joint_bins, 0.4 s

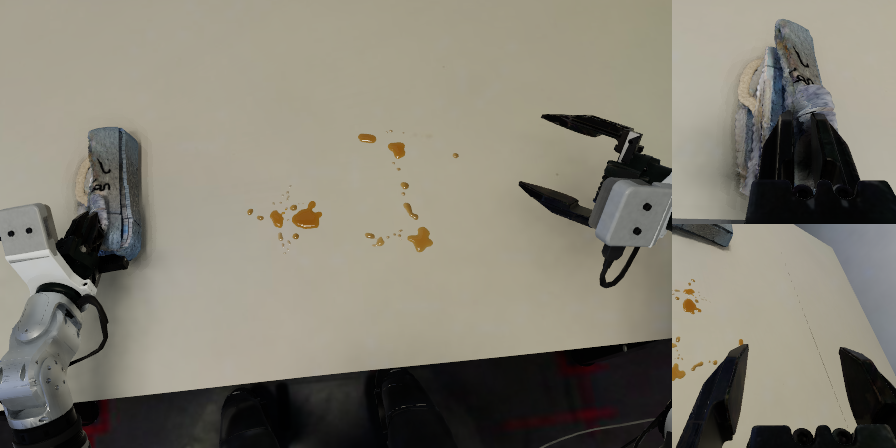R joints -46 -77 4 13 41 3 72, 334 -188 287, 53 78 -33, 76 -27 60, 60. L joints -18 44 22 -4 -56 58 0, 364 285 85, 88 -9 -47, 3 -97 25, 9. Camera 96 14 905, 28 -2 -96, -6 -100 0

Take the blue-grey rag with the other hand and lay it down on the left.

128 128 128 128 128 128 128 183 118 134 85 88 153 146 168 0
